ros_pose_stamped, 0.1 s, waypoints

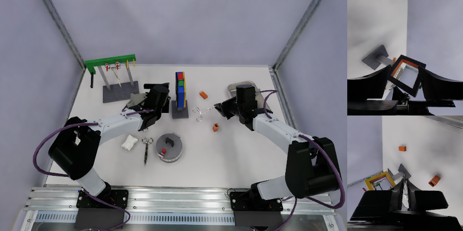R 388 -176 124, 72 21 -67, -56 -39 -73, 8. L 425 61 166, 88 0 -47, 47 -1 88, 82. Camera -110 12 854, 52 2 -85, 2 -100 -1
right_pose: {position: {x: 0.3876, y: -0.1763, z: 0.1239}, orientation: {x: -0.785, y: 0.465, z: -0.280, w: 0.298}}
right_gripper: {position: 0.0085}
left_pose: {position: {x: 0.4254, y: 0.0612, z: 0.1657}, orientation: {x: 0.611, y: 0.602, z: 0.365, w: 0.362}}
left_gripper: {position: 0.0816}

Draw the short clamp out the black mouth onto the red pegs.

right_pose: {position: {x: 0.4399, y: -0.1870, z: 0.1724}, orientation: {x: -0.639, y: 0.573, z: -0.359, w: 0.366}}
right_gripper: {position: 0.0000}
left_pose: {position: {x: 0.4380, y: 0.0517, z: 0.1648}, orientation: {x: 0.599, y: 0.614, z: 0.359, w: 0.368}}
left_gripper: {position: 0.0809}
